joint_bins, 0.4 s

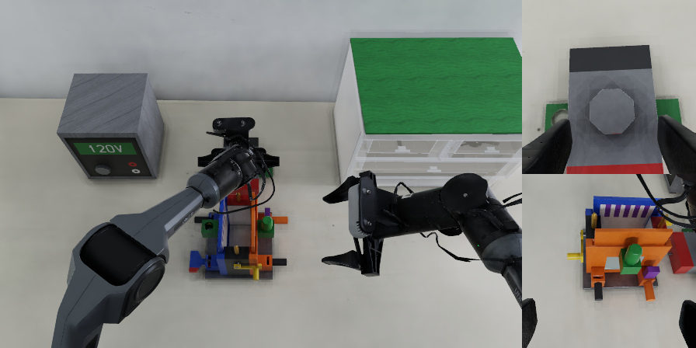R joints 5 85 -58 53 65 -106, 278 -110 222, 11 73 -68, 99 -7 8, 99. L joints -35 129 -98 33 38 -56, 498 55 87, 59 1 -81, 2 -100 0, 60. Camera 4 4 865, 51 0 -86, 1 -100 0

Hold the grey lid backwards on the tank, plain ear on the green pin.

128 128 128 128 128 128 254 131 136 123 127 122 129 155
